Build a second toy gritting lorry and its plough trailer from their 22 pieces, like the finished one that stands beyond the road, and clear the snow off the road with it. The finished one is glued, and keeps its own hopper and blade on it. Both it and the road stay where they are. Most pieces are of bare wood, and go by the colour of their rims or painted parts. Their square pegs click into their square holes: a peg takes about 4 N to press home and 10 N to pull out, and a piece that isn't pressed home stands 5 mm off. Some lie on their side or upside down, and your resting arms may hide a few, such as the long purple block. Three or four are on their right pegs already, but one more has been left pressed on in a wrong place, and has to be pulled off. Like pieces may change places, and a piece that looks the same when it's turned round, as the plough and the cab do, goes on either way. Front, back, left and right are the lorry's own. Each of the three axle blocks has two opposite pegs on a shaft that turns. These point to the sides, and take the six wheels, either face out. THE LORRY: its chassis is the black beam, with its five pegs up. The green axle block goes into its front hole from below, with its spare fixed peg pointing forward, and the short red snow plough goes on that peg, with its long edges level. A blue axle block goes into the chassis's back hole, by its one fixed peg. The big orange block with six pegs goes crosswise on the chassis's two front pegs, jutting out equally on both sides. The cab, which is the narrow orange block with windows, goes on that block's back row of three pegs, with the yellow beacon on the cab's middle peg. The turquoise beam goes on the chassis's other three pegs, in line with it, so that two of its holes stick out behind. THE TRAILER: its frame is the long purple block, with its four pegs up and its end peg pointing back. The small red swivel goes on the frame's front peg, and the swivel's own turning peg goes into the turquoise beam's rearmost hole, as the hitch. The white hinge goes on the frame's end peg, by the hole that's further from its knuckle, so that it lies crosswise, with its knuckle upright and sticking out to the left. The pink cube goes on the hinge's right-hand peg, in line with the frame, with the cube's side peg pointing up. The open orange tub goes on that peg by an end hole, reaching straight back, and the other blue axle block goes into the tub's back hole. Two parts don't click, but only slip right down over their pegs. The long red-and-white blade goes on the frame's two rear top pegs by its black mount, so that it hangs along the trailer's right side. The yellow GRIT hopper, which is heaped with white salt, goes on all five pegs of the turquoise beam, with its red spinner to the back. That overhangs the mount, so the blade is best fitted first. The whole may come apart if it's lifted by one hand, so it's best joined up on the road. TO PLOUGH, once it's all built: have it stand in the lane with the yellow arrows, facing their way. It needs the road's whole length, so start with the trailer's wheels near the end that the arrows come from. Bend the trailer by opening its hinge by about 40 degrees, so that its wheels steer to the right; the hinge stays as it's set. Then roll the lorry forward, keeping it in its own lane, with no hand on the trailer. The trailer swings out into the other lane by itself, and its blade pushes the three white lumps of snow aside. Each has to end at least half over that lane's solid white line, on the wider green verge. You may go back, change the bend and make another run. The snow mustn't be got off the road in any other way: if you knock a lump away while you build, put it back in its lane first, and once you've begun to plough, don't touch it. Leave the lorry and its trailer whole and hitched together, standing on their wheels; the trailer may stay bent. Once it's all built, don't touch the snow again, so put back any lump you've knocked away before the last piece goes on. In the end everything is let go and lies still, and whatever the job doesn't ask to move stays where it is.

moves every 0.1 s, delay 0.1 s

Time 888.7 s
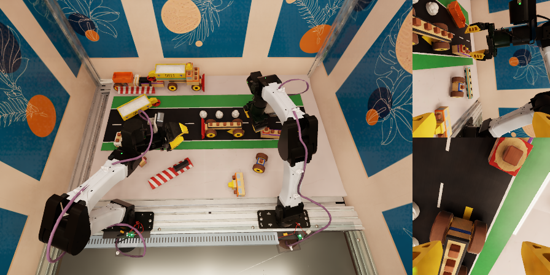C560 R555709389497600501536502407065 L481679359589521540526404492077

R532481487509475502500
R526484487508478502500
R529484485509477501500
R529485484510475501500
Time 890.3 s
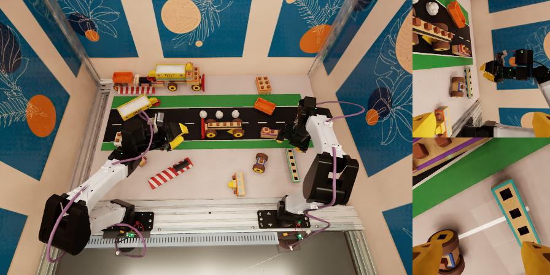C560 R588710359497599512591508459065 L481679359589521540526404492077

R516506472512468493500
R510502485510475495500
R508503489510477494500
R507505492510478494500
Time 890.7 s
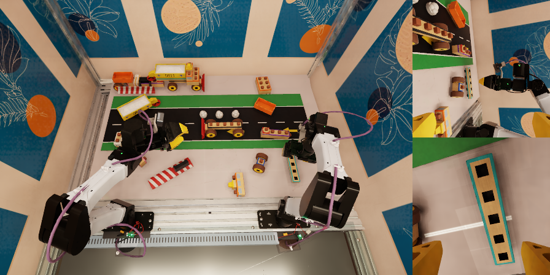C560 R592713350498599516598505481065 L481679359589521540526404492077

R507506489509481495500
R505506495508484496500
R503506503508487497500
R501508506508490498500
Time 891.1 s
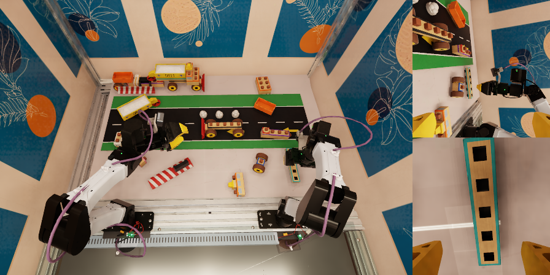C560 R593717345500598518600501495065 L481679359589521540526404492077

R501505506508493498500
R501503508507495499500
R501502509507496499500
R501502510507497499500
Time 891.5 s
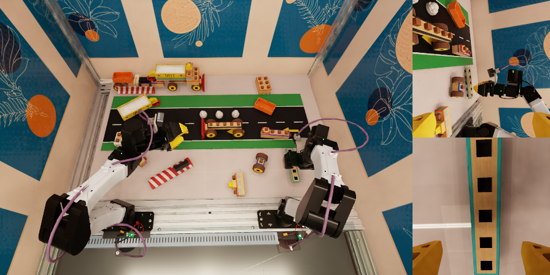C560 R594720345500598519600500499065 L481679359589521540526404492077

R500503508506497500500
R500502507505498500500
R500502507505498500500
R499501506504498501500
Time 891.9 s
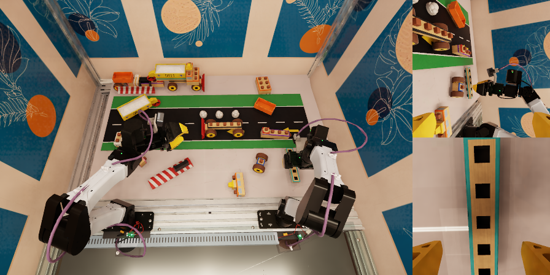C560 R594722346501598521600499499065 L481679359589521540526404492077

R499501505504498501500
R499500505503498501500
R499500505503498501500
R498500504503498501500
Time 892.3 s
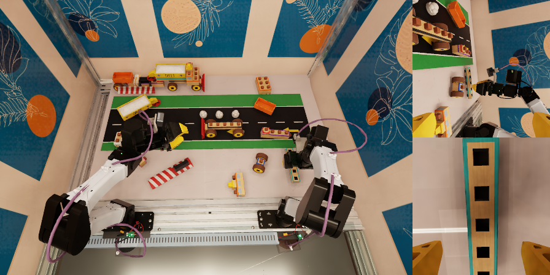C560 R594722346501598521600499499065 L481679359589521540526404492077

R499500504503498501500
R499500504503498501500
R499500504503498501500
R498500504503498501500
R498500504503498501500
R498500503503498501500
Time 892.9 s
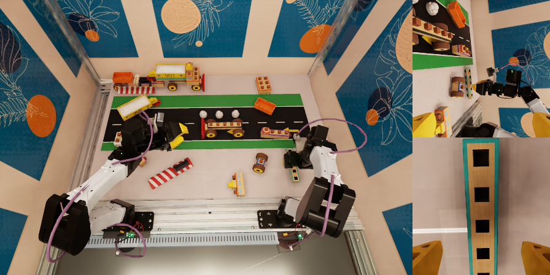C560 R594722346501598522600499499065 L481679359589521540526404492077

R499499503503498501500
R499499502502498501500
R499499503502498501500
R499499503502498501500
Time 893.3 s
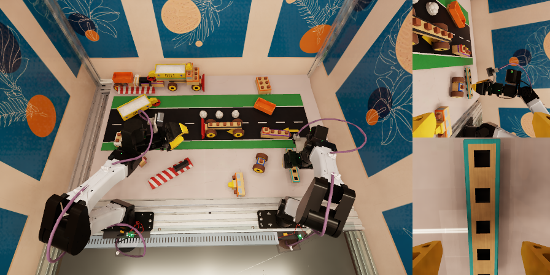C560 R594722346500598522600500499065 L481679359589521540526404492077

R499499503502498501500
R499499503502498501500
R499498503503498501500
R499498503
R500499502
R500499502
hold
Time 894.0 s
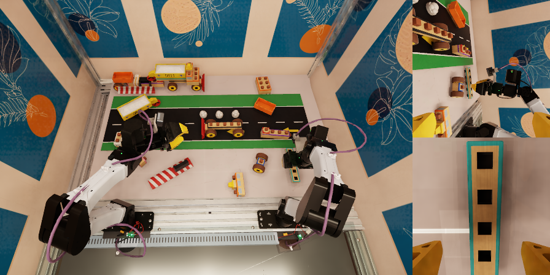C560 R594722347500597523600500501065 L481679359589521540526404492077

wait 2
R501505502
R502510503502500500500
R502509503
R502509505
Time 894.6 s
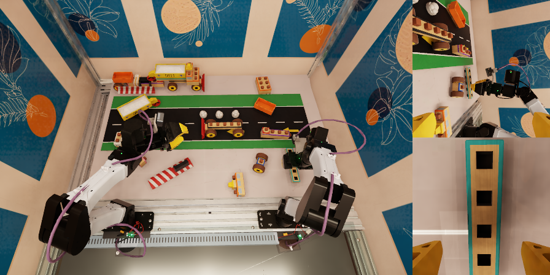C560 R594725347499597524600501501065 L481679359589521540526404492077

R502508506
R502509505
R501509504
R501509505
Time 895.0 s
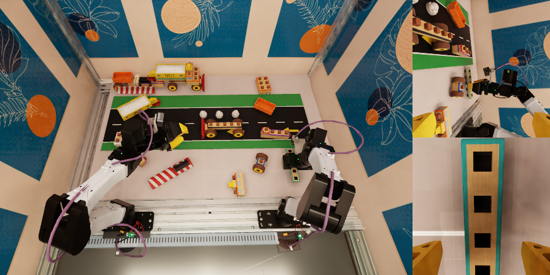C560 R594727348499597524600500501065 L481679359589521540526404492077

R500508505
R500507505
R500506504
R500504503
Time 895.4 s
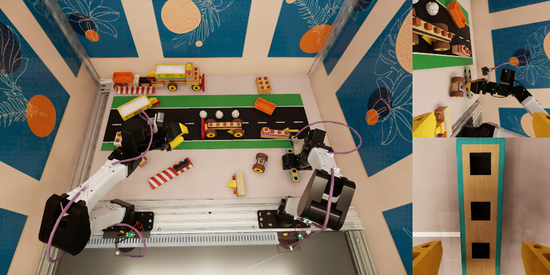C560 R595729349500597525600500501065 L481679359589521540526404492077

R500503502
R500501502
hold
hold
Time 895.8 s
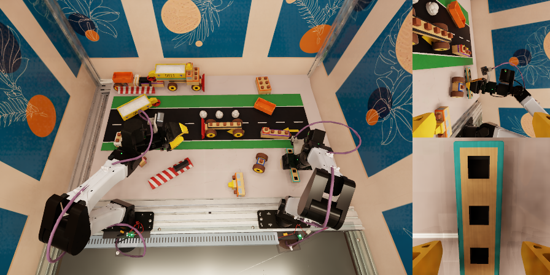C560 R595730349500597525600500501065 L481679359589521540526404492077

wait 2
R499501501500501500460
R499500501500501500460
R500500500500501500460
R500500500500501500470
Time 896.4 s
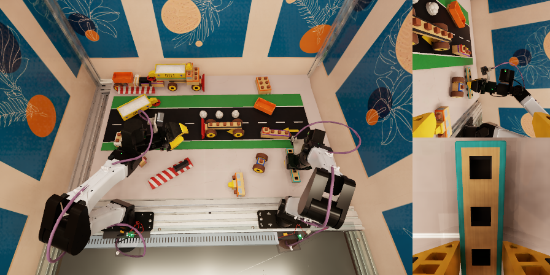C560 R595730349500597525600500501031 L481679359589521540526404492077

R499500500500501500470
R499500500500501500470
hold
hold
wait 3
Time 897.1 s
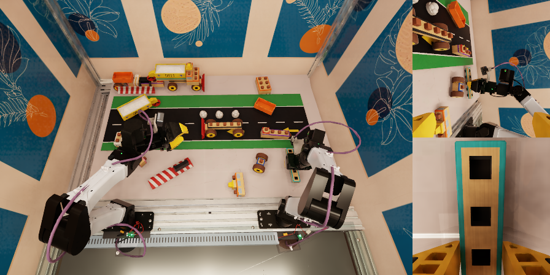C560 R595730349500597525600500500031 L481679359589521540526404492077

hold
hold
R501491500 L493497501500497500500
R501482500 L485495503500495500500
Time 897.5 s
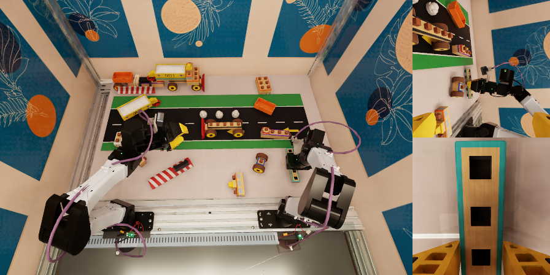C560 R594730349500597525600501500031 L481679359589520540526404492077

R498472506503501500490 L476492503500491500500
R497462515508502499490 L471491502499490501500
R492460526514504500490 L473494500498490501500
R488463533518506502490 L475498499497491501500
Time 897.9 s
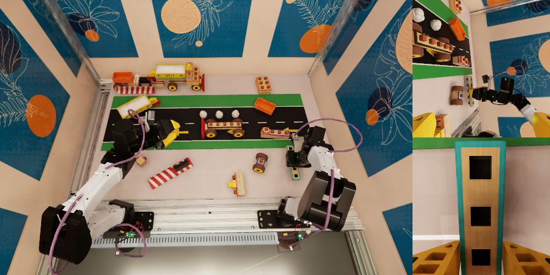C560 R593724352500595530600500499031 L472674361584518551526404492077

R490473528515505502490 L484501499496494501500
R488471534519506504490 L488503499496496501500
R486466540523506505490 L490503498496496501500
R488467537522505504490 L492502498498497501500
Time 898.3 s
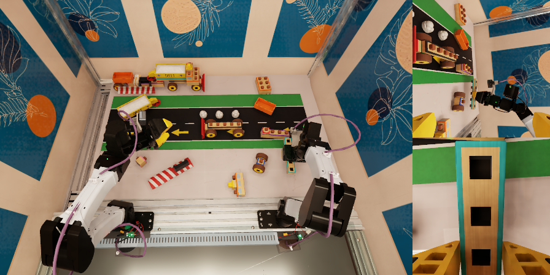C560 R588720359499592540600503495031 L467674361581520555527404495077

R485465537523505506490 L495500498
R482464537523505508490 L497501499
R483466533521504508490 L498502500
R480464532522504510490 L498502500
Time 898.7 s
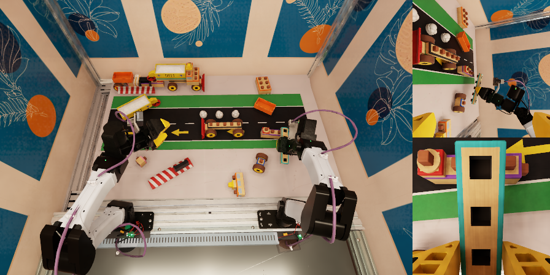C560 R582713368495583555599510493031 L466673361580520557527404496077

R477462531522504511490 L499501499499499500500
R479465527520503510490
R476462527521502512490
R474459526521502514490 L500502499
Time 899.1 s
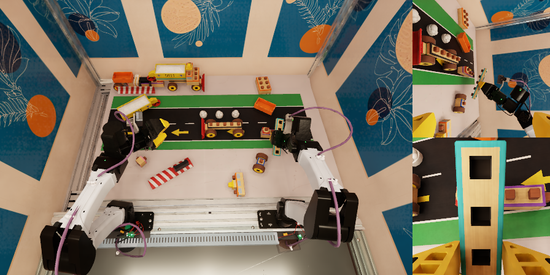C560 R576708374490574566598521492031 L465673361580520557527404496077

R476462523520501513490 L500502500
R474458522520501515490 L505503497500501499500
R472456522520501516490 L511504495501502497500
R474459519518500514490 L511504495501502497500
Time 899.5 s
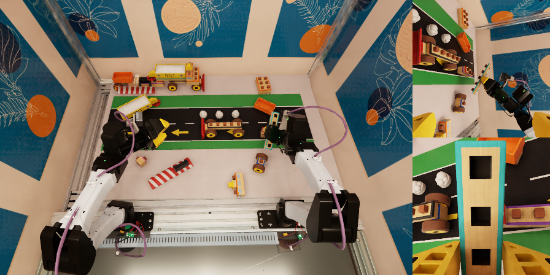C560 R567702379481564574594534494031 L466674360580520556527404497077

R471457518519499516490 L518502492504503494488
R469455516519499519490 L522497490507503491488
R473459513517498516490 L520496491507502491493
R470455512517497518490 L520490488508502489500
